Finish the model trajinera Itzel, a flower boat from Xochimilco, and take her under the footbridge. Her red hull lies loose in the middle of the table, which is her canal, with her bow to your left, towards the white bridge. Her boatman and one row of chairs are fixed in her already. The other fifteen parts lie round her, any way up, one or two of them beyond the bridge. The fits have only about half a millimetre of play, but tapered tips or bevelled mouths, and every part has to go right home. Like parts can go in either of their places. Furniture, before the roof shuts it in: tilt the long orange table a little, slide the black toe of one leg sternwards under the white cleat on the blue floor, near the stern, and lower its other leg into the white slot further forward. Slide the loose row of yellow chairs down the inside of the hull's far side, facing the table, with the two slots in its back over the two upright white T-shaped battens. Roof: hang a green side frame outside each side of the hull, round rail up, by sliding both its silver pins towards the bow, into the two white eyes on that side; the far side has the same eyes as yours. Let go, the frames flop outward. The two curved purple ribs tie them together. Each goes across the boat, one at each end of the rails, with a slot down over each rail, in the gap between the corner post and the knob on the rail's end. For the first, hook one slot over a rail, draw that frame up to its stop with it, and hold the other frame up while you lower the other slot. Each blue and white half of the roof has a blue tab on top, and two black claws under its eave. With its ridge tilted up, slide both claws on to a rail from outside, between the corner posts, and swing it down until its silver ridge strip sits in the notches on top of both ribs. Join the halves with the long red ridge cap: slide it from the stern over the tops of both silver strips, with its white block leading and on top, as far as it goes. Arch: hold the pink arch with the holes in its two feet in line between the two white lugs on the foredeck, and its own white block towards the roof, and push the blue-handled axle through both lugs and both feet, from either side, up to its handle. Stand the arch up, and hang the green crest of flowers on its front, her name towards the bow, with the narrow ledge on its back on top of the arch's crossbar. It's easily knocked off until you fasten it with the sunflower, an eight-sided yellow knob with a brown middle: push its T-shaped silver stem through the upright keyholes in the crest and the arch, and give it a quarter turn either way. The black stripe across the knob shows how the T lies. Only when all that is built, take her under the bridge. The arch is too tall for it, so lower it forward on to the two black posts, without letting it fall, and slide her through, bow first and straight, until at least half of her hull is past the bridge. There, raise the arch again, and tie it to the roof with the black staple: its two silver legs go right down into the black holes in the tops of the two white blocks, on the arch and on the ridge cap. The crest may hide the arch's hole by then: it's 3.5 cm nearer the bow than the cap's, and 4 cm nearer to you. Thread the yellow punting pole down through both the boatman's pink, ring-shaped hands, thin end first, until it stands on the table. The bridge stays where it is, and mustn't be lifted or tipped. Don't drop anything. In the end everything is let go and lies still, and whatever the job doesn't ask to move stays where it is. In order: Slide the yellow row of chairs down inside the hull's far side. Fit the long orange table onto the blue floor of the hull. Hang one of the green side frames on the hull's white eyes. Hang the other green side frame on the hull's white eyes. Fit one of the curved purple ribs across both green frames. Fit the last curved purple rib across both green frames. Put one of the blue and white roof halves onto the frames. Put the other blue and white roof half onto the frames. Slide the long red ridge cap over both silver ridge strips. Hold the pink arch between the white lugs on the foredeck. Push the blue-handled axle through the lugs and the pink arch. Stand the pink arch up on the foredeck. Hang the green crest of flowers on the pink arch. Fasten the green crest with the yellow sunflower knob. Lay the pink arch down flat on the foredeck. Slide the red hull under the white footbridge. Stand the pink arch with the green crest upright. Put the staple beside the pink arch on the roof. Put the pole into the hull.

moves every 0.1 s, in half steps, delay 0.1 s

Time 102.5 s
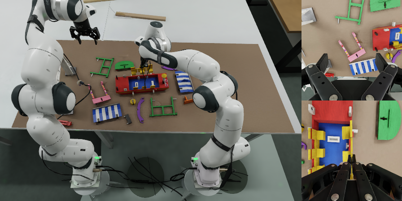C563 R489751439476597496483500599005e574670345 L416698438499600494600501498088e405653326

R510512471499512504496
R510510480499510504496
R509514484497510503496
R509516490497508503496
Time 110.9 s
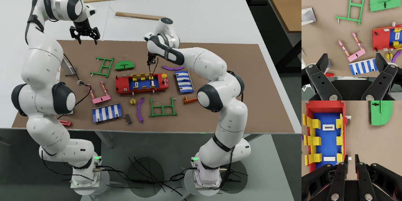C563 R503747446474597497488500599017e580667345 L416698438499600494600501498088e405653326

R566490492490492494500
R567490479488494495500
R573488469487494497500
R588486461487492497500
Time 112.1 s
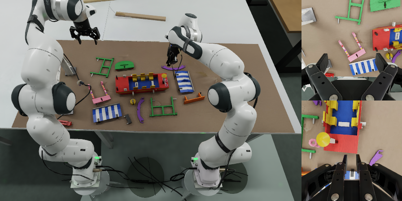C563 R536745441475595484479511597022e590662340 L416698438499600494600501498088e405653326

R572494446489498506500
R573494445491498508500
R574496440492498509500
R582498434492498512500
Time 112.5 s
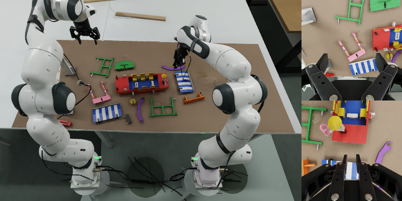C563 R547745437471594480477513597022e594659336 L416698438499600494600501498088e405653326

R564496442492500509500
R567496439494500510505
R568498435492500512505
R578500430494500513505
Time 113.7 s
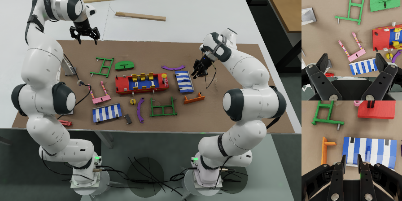C563 R577750420457588477474512596027e601652322 L416698438499600494600501498088e405653326

R543510434498502506500
R543516431499502504505
R541522427499502504505
R546530421500502503505
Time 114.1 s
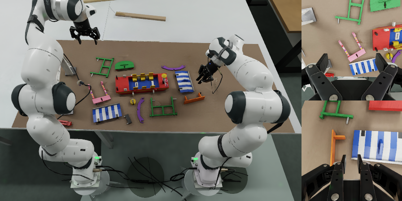C563 R585754412455586476473513596029e601651318 L416698438499600494600501498088e405653326

R534522437
R530526441
R525526447
R522528448
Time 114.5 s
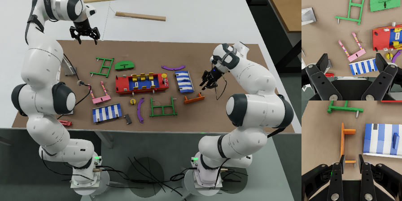C563 R591758404454586476473513595032e601650314 L416698438499600494600501498088e405653326

R520522456
R512520462
R505520470
R500518473
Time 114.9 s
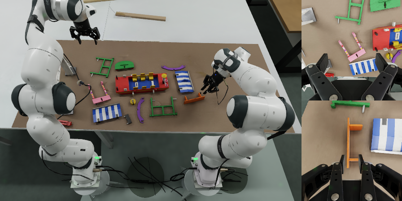C563 R593763399454586476473513596032e601649312 L416698438499600494600501498088e405653326

R497518476
R497510482
R495508485
R491508486
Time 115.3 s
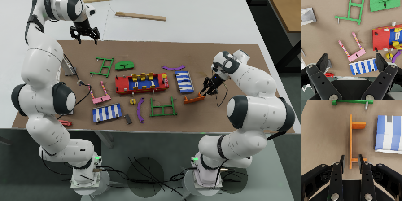C563 R593766397455586476473513595032e601649311 L416698438499600494600501498088e405653326

R488510487
R488510487
R488506489
R490502491
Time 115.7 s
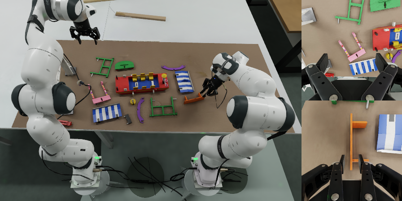C563 R593768396455586476473513596032e601649311 L416698438499600494600501498088e405653326

R491498492
R491498492
R493498493
R493498493
R493496493
R494496495
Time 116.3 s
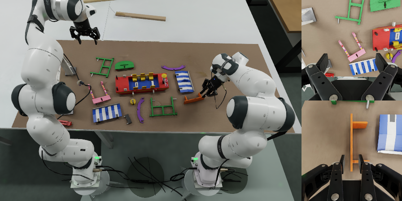C563 R592768395454586476474513596032e601649311 L416698438499600494600501498088e405653326

R497496497
R499498499
hold
hold
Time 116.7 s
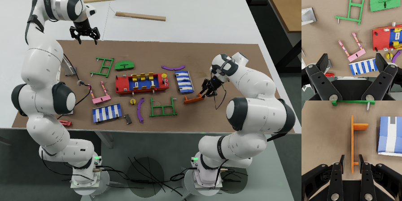C563 R592767395454586477474512596032e600649309 L416698438499600494600501498088e405653326

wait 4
R494516500
R487530497
R487530497
R486534495
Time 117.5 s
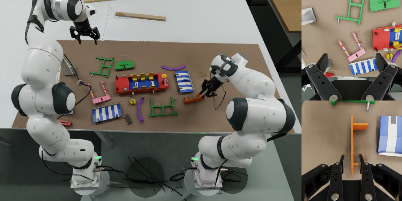C563 R591769394454586477474512596032e600649309 L416698438499600494600501498088e405653326

R487532497
R489526498
R489524498
R490522499
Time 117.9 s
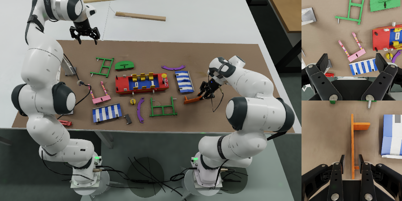C563 R589773393454586477475512596032e600649310 L416698438499600494600501498088e405653326

R490522499
R490522499
R489522501
R487522499
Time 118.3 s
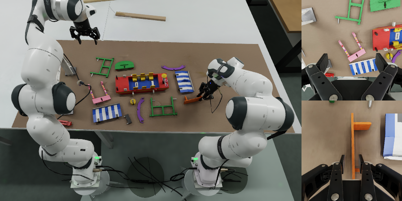C563 R588775393454586477475512596032e600649311 L416698438499600494600501498088e405653326

R490518502
R493514502
R495510503
R496508504
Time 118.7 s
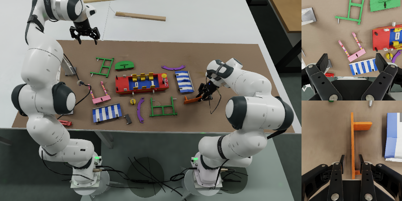C563 R587777392455586477476512596032e600649312 L416698438499600494600501498088e405653326

R496506504
R497506503
R497506503
R499504504
hold
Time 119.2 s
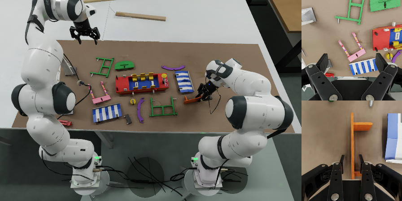C563 R587777392455586477475512596032e600649312 L416698438499600494600501498088e405653326

R502500504
R503498503
R503496503
R503496503
hold
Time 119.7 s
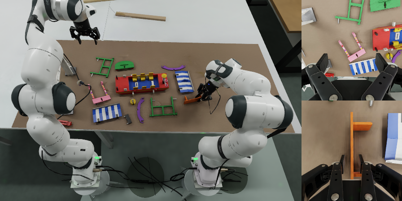C563 R587778393454586477474512596032e600649313 L416698438499600494600501498088e405653326

hold
hold
hold
R500500497497500500469
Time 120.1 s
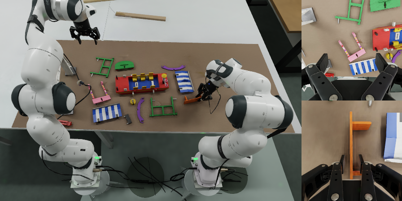C563 R587777393454586477474512596032e600649313 L416698438499600494600501498088e405653326

R500500497497500500469
R500500497497500500469
R500498497497500500484
R500498497499500501495
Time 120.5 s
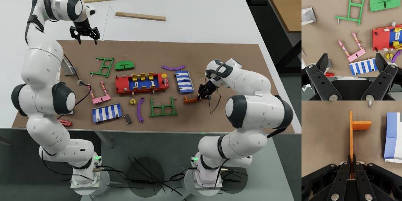C563 R587778393454586477474512596006e600650313 L416698438499600494600501498088e405653326

R500498497500500500495
R500498497500500500495
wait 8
R500486500 L525502487500494494500
R500474500 L551502476501486487500
R500460500 L577504464500478482500
R500452500 L591504455501474477500
R501448499 L595504447501472477500
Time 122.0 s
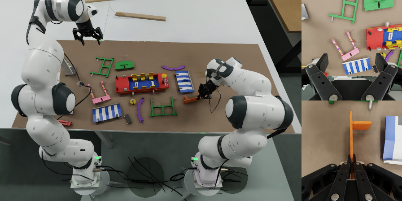C563 R586775393454585476473512596006e600649312 L422699436505600494600496503088e405653325

R503460497 L569504455502478483500
R491454498493510496495 L568504453502478483500
R480446498488516495495 L572506452503476481500
R470436500486520495495 L585506449503472479500
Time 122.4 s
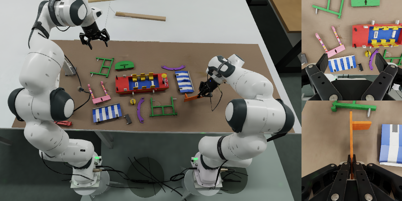C563 R585768393453585476475513596006e599648308 L434699431514599495598486513088e406650319

R472448502488516495495 L567506455502478483500
R460452502486520495495 L569506452502476483492
R451456502483524495495 L575506451502474480492
R441456504480528496495 L586508448504472477492
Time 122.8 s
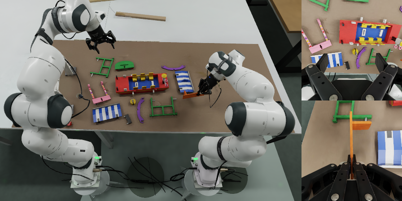C563 R582760393452584475483519597006e598648305 L445699426524597497595478523084e406649312

R451466504484524497495 L567506455503478481500
R448464505484524497495 L566506452502476483500
R446462503481526497495 L571506453502474480500
R441456504480530496495 L582506450501472477500
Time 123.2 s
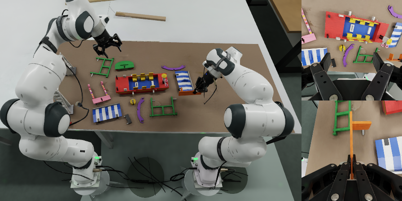C563 R574755393450582473494528596006e596648304 L456700421533594500589469533080e406647304

R451466504484524497495 L565506456502476483500
R451464504484524497495 L567506455502476483493
R448462505481526497495 L571506453502474480493
R442458505480530496495 L581506451501470477493
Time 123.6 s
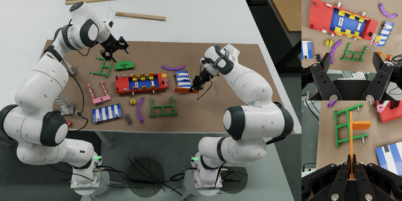C563 R567749393447580472505536593006e596648303 L467700416541591504582461541077e406647297

R452466506483524495495 L563506457502476483500
R451464504483524495495 L563506457502476483500
R446462503481526494495 L568504456502474480500
R441458504480530496495 L578504454501470477500
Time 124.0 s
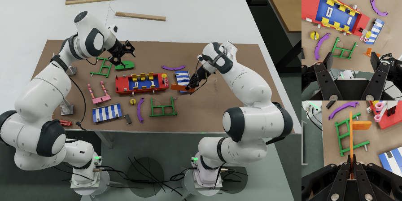C563 R560744394445578471516544589006e595648302 L478701411549587509574454550073e406647291

R452466503483524495495 L560506459502476483500
R452464503483524495495 L561506458502476483492
R449462503480526496495 L564506458502474480492
R442458505479530497495 L575506454501470477492
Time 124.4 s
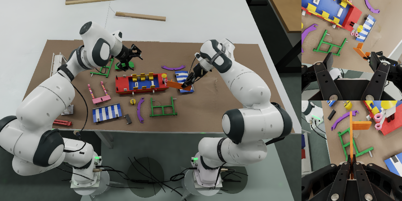C563 R553738394442576471526551582006e594648301 L489701405555582515563447557069e406647285

R452468503483524495495 L559506461502476483500
R446462503481528494495 L559514464500478484500
R438456504477532496495 L563518471500478484500
R439456505477530496495 L560520478500478484500
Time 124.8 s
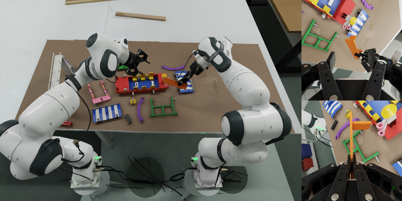C563 R546733395439574472536558573006e593647300 L500702400561577521552442562065e407648280

R432452504476534494495 L553528485501484490500
R428448506473536495495 L544534496501488493500
R438456504477532496495 L531528504500490494500
R437454505476534494495 L528528511498492496500
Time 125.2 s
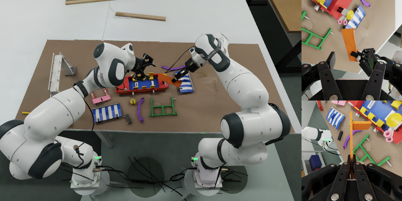C563 R536725395436571473547565560006e592647298 L508706398563574525546439565065e408648280

R439456505476534494495 L525524511498494496500
R441458506478532494495 L523522513
R458472505486524495495 L519514509
R464478508486522495495 L516508506
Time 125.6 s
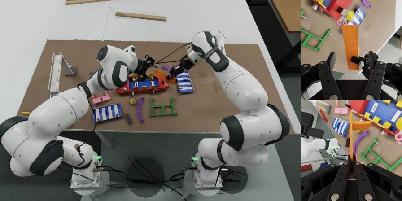C563 R528718395433569474555570546006e591647297 L510710399562574526544439566065e408648282

R467482511487522497495 L513502503
R467484511487522497495 L511498502
R468486512490520496495 L511498502
R474490512493516496495 L510498504
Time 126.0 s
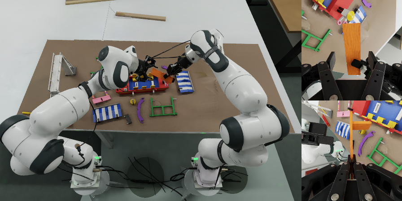C563 R524715395431568474558573537006e591647296 L511710399562574526544439566065e409648283

R475492513494516495495 L509498502
R477492514494516495495 L506500502
R477492514496516496495
R475492513496516496495
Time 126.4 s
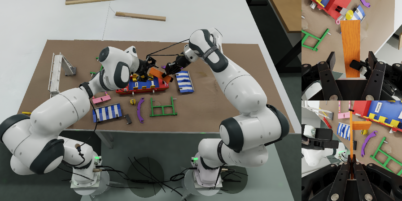C563 R522713395431568474560573532006e590647296 L512710399563573527543439566065e409648283

R478496513496516496495
R482498514498514496495
R487502515498512496495
R490504515500510497495
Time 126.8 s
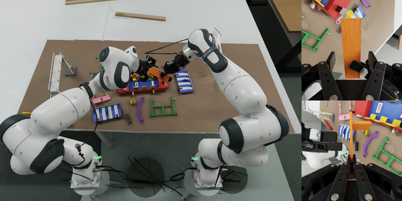C563 R520711395430567475561574529006e590647296 L512710400563573527543439567065e409648283

R491504513500510497495
R491504513500508497495
R491504513500508497495
R492504509500506497495
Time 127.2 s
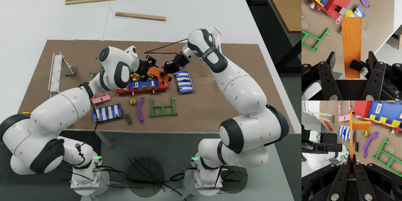C563 R519711395430568476561574528006e590647295 L512710400563573527542439567065e409648283

R495504506
R499504504
R501504501
R504504501
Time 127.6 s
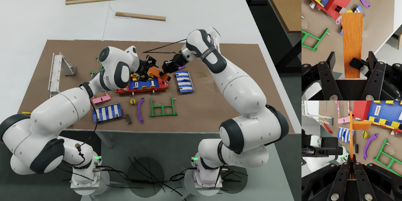C563 R518711396430568478563573527006e590647295 L512710400563573527542439567065e409648284

R503504500
R503504500
R501504499
R501504499
R501504499
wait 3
